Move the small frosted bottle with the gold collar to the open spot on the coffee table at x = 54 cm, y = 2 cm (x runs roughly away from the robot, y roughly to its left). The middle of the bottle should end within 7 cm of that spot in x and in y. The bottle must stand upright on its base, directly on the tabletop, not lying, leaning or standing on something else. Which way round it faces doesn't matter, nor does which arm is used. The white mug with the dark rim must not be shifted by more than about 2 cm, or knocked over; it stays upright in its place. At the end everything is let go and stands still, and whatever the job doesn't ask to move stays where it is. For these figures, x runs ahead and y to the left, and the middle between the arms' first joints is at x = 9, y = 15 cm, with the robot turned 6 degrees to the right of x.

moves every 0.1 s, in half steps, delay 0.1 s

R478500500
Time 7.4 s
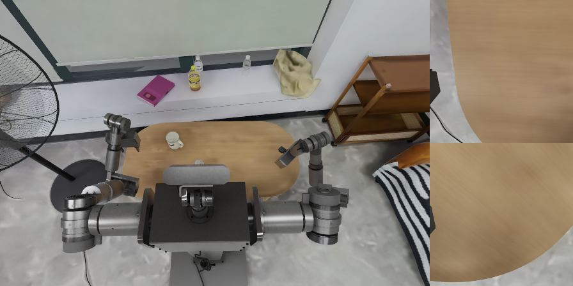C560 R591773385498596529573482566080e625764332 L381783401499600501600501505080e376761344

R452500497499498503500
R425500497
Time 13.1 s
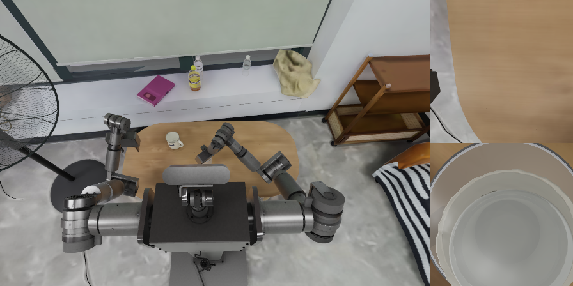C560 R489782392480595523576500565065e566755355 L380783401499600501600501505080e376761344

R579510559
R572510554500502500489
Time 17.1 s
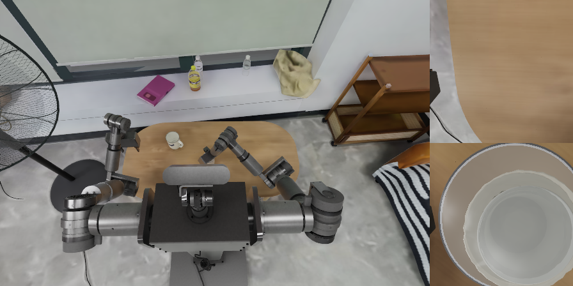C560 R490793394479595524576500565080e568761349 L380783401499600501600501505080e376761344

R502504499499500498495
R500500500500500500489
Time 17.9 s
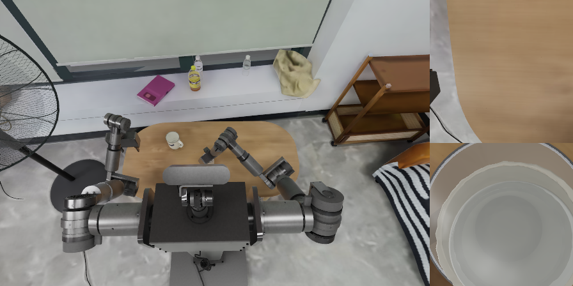C560 R490793394480595524577500564065e569761349 L380783401499600501600501505080e376761344

R500500500500500500495
R502500499500500500505
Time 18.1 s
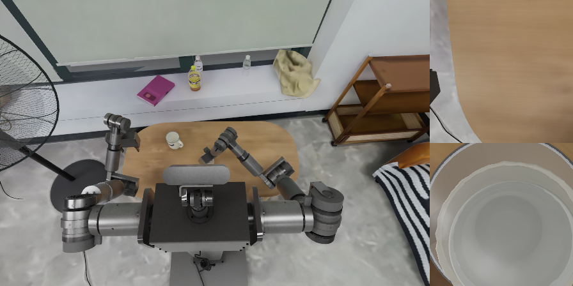C560 R490793394480595524577500564065e569761349 L380783401499600501600501505080e376761344

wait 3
R501478502
R504458504
R526446521
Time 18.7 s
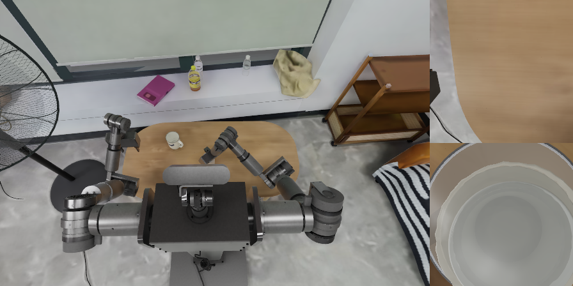C560 R492790394480595524577500564065e569759351 L380783401499600501600501505080e376761344

R547444537
R563472549
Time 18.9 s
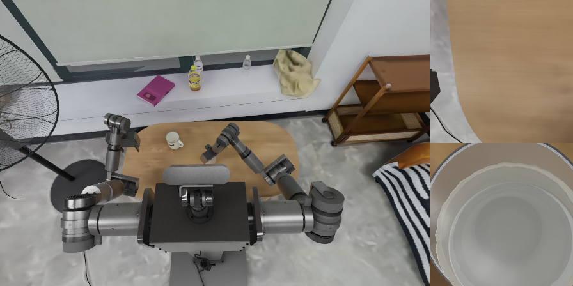C560 R494785396480595523576501565065e570758353 L380783401499600501600501505080e376761344

R570498555
R562508543
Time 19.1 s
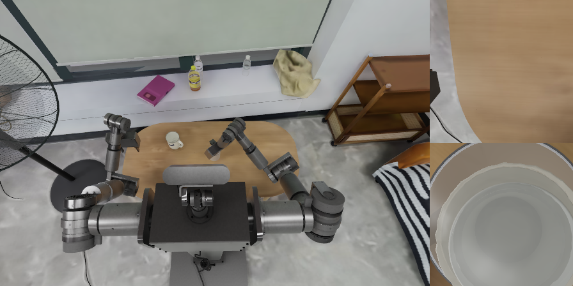C560 R503783402480595523576500565065e575756355 L380783401499600501600501505080e376761344

R547510532
R524506517
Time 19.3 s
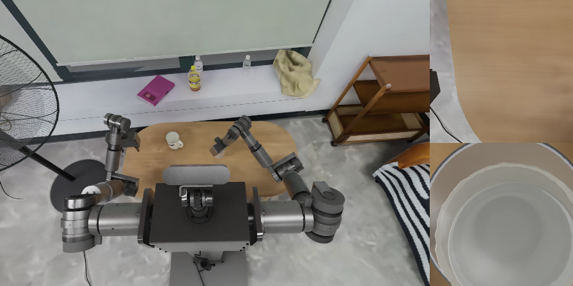C560 R507784406480595524576500565065e579757356 L380783401499600501600501505080e376761344

R509502504e499504494
Re495504494
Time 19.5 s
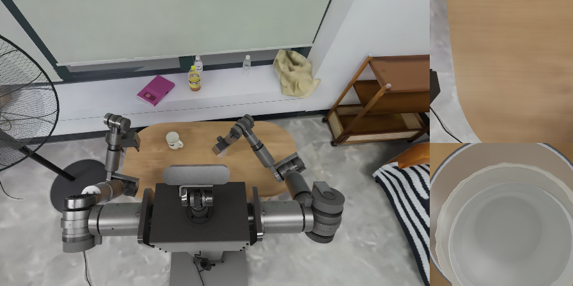C560 R509784407480595524577500564065e580757356 L380783401499600501600501505080e376761344

hold
hold
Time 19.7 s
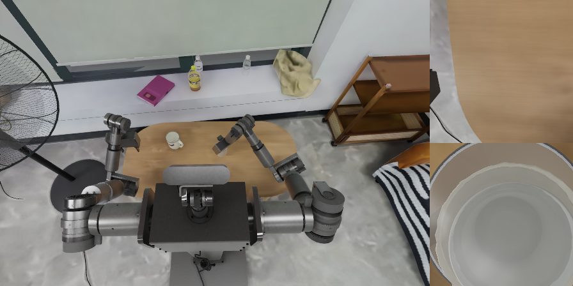C560 R509784407480595524577500564065e580757356 L380783401499600501600501505080e376761344

hold
R500520500
R500540500
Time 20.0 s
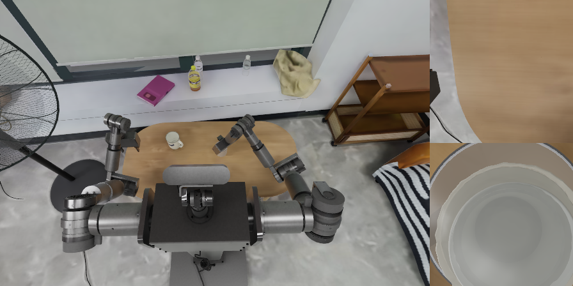C560 R509785407480595524577500564065e580757355 L380783401499600501600501505080e376761344

R503544496
R503538496
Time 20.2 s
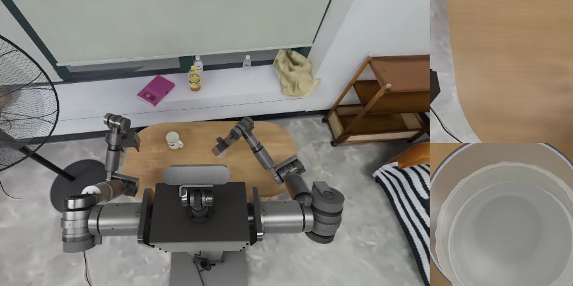C560 R508790406480595524576500565065e581759353 L380783401499600501600501505080e376761344

R501526497
R502518499
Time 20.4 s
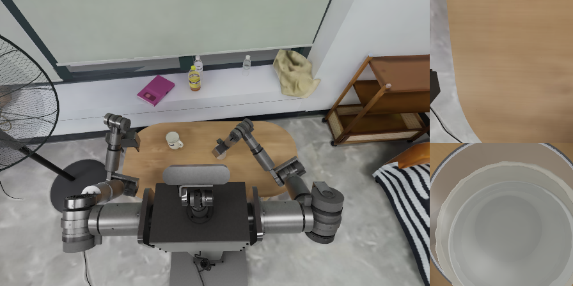C560 R508793406480595524576500564065e581760352 L380783401499600501600501505080e376761344

R502508499
hold
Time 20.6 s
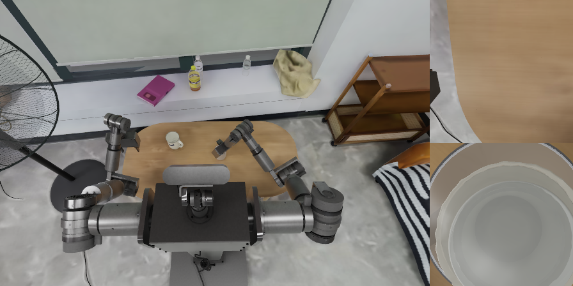C560 R508793406480595524576500565065e581761351 L380783401499600501600501505080e376761344

hold
hold
R500502500500500500517
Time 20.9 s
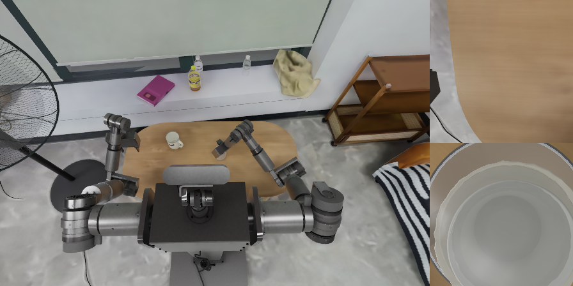C560 R508793406480595524576500565065e581761351 L380783401499600501600501505080e376761344

R500502500500500500516
R501500502500500500505
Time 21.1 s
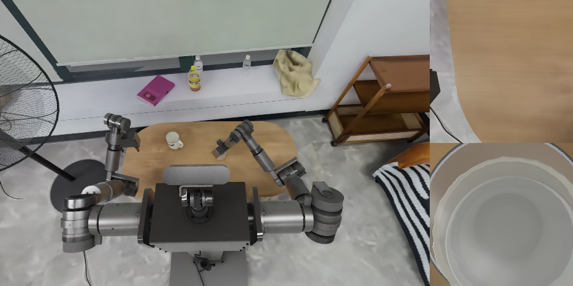C560 R508794406480595524576500565081e581761351 L380783401499600501600501505080e376761344

hold
hold
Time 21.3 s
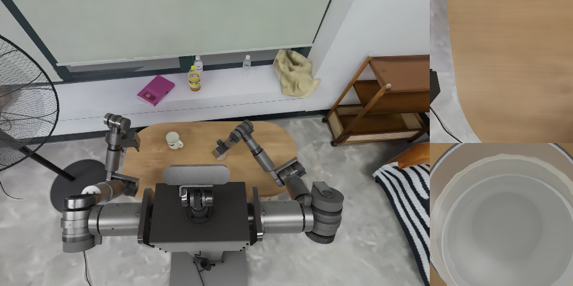C560 R508794406480595524576500564081e581761351 L380783401499600501600501505080e376761344

hold
R500476500
R500454500
R502424499
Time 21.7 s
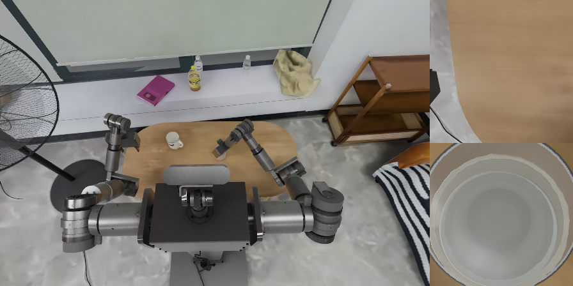C560 R509790407480595524576500565081e581759353 L380783401499600501600501505080e376761344

R504406496
R513404485
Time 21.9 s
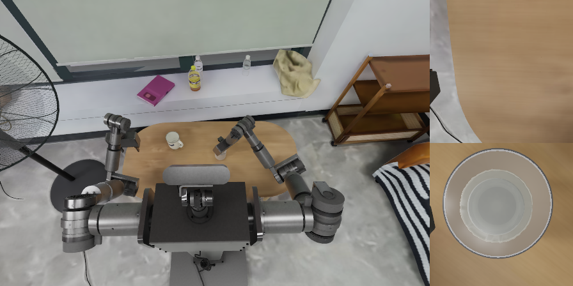C560 R510781406481595523576500564081e580756357 L380783401499600501600501505080e376761344

R522410473
R523430475e486486512
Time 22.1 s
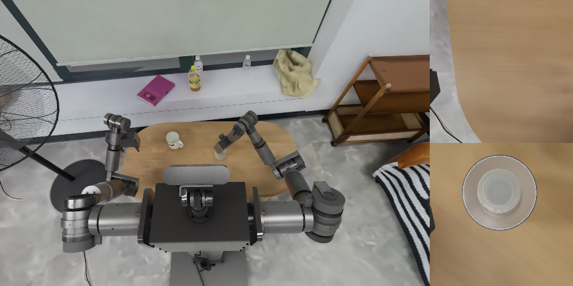C560 R513771402480595523576500564081e579753359 L380783401499600501600501505080e376761344

R521448479e487492504
R508474485
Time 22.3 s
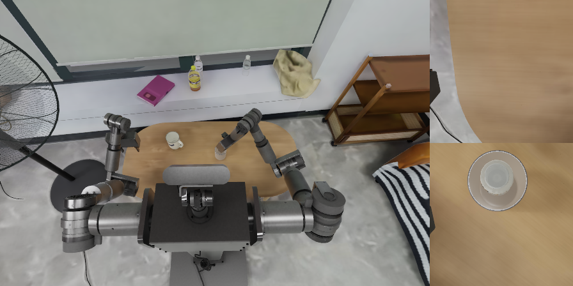C560 R515766400480595524577500564081e578752360 L380783401499600501600501505080e376761344

R501492497
hold
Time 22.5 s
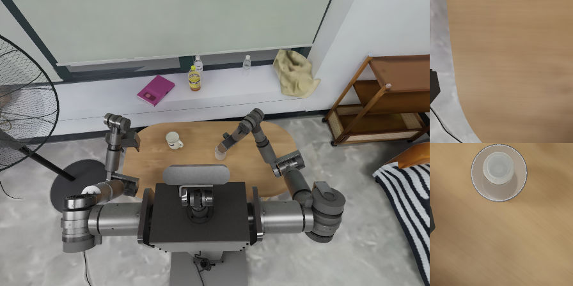C560 R516765399480595524576500565081e577752360 L380783401499600501600501505080e376761344

hold
hold
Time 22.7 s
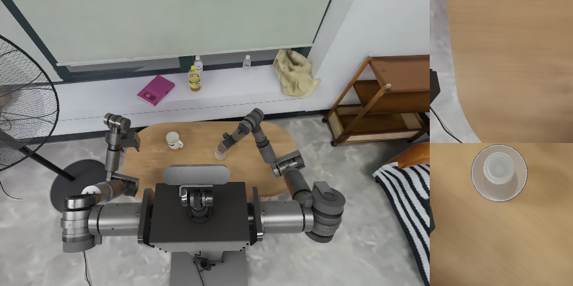C560 R516765399480595524576500564081e577752360 L380783401499600501600501505080e376761344

hold
hold
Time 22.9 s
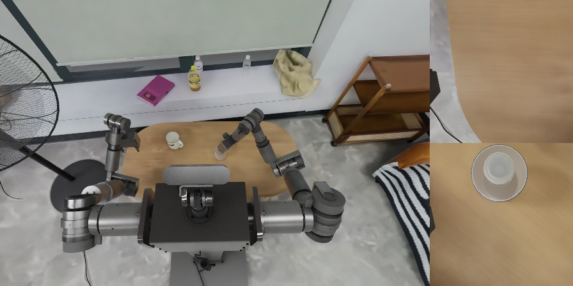C560 R516765399480595524576500564081e577752360 L380783401499600501600501505080e376761344

hold
hold
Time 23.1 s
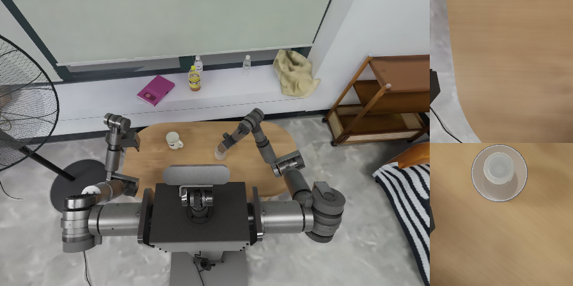C560 R516765399480595524576500564081e577752360 L380783401499600501600501505080e376761344

hold
hold
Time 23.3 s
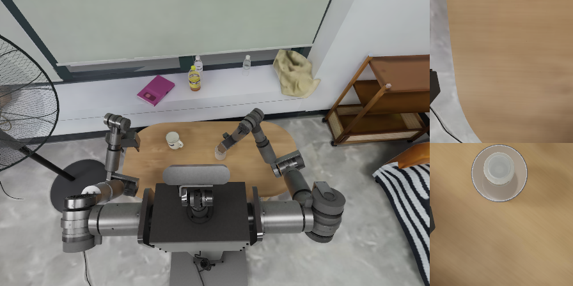C560 R516765399480595524576500564081e577752360 L380783401499600501600501505080e376761344

hold
hold
